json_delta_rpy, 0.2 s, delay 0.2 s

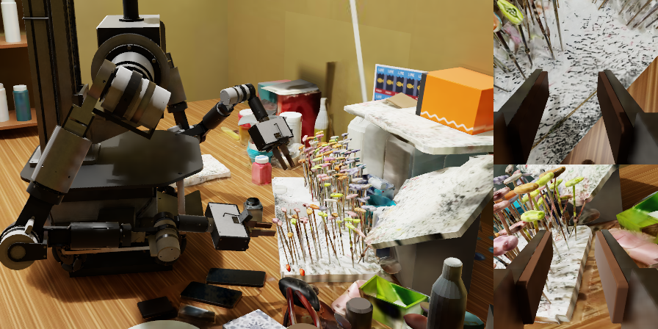R 345 -354 219, 95 19 -23, 13 -96 -27, 24. L 484 64 246, 39 -53 -76, -81 -59 -1, 28. Camera 86 -1769 930, 13 93 -34, 99 -14 0

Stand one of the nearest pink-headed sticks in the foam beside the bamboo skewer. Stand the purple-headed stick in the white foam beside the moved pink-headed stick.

{"right": {"position": {"x": -3.6, "y": 13.3, "z": -0.8}, "rotation": {"roll": -1.4, "pitch": -0.5, "yaw": 1.4}, "grip": 0.30}, "left": {"position": {"x": 8.8, "y": -46.2, "z": -7.8}, "rotation": {"roll": -1.3, "pitch": -5.2, "yaw": -6.4}, "grip": 0.30}}
